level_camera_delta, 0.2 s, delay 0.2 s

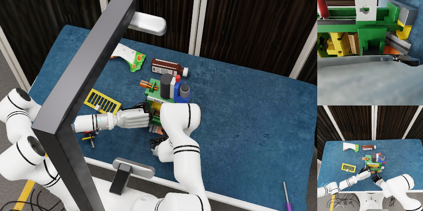R 20 1437 721, 8 4 100, -1 100 -4, 32, tips -14 77 140, -26 124 139, -27 81 80, -45 84 77, -63 89 72. L -58 1356 768, 29 51 81, 94 0 -34, 15, tips 11 84 137, 24 117 136, 30 85 81, 49 88 78, 67 93 74. Camera 1502, 0 87 50, 100 0 0

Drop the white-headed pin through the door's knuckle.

R500501499499500500506t500500500i500501500m500500500l500500500 L501500500500500500485t500500500i500499500r500500500
